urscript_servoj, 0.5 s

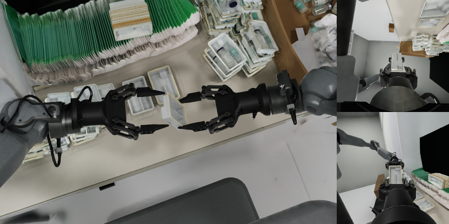R joints 1 19 -78 99 72 29 -41, 385 -78 220, 20 97 -15, 96 -22 -16, 60. L joints -21 -51 94 -81 94 31 -58, 399 -41 261, -25 -96 -12, 96 -23 -14, 75. Camera 121 48 1336, 24 -9 -97, -34 -94 0
servoj([0.0107, 0.3230, -1.3593, 1.7200, 1.2568, 0.5074, -0.7150]) # right
rq_move(85) # right
servoj([-0.3718, -0.8969, 1.6493, -1.4056, 1.6452, 0.5437, -1.0190]) # left
rq_move(42) # left

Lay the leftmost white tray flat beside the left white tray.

servoj([0.0185, 0.2435, -1.3628, 1.7431, 1.2705, 0.4662, -0.7239]) # right
rq_move(93) # right
servoj([-0.3220, -0.8344, 1.5483, -1.3859, 1.6872, 0.4946, -1.0842]) # left
rq_move(40) # left
